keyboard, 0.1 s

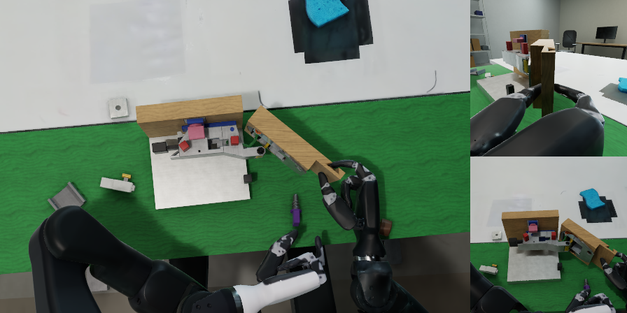R 156 1123 124, -79 -4 61, 61 -1 79, 13, tips 7 99 171, 8 133 184, -6 94 121, -25 98 124, -43 98 120. L 118 1130 10, 20 39 90, 95 14 -27, 31, tips 5 115 163, 5 170 168, 14 113 108, 34 116 106, 51 119 104. Camera 1218, 0 99 13, 100 0 0

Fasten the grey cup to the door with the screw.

R> x13 L> a1 f6 k1 q1 l1 z7
